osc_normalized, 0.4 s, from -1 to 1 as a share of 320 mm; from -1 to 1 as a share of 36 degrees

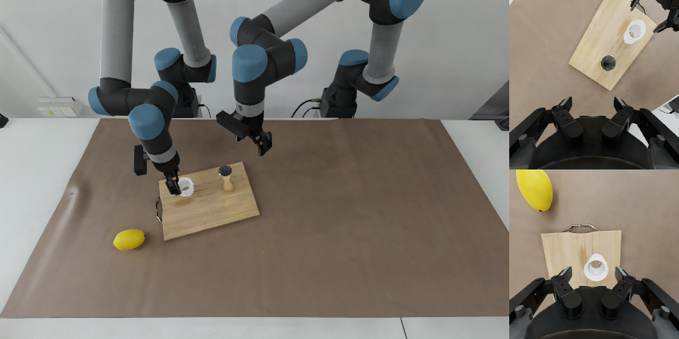R 555 -297 108, 0 0 -100, -97 -23 0, 85. L 500 -51 222, 0 0 -100, -66 -75 0, 85. Camera 981 -48 804, -56 2 -83, 1 100 1

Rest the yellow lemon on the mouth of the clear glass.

[0.073, -0.045, 0.003, 0.000, 0.000, 0.000, -1.00, 0.000, 0.000, 0.000, 0.000, 0.000, 0.000, -1.00]
